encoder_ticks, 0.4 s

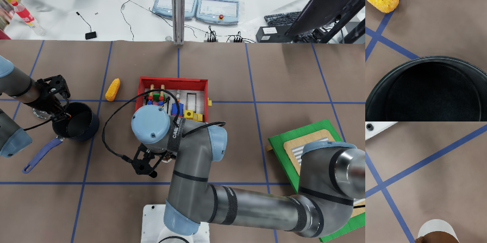R joints 19 -38 100 -110 102 -74, 311 39 160, 1 0 -100, 49 87 0, 30. L joints -53 -97 -109 -97 -125 13, 467 450 138, 0 0 -100, -87 -49 0, 20. Camera 188 -20 788, 36 -1 -93, 0 -100 1
2261,1621,3185,798,3207,1206,30,1446,948,814,939,628,2195,20

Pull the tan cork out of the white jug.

2280,1588,3231,783,3219,1193,0,1446,948,814,939,628,2195,0
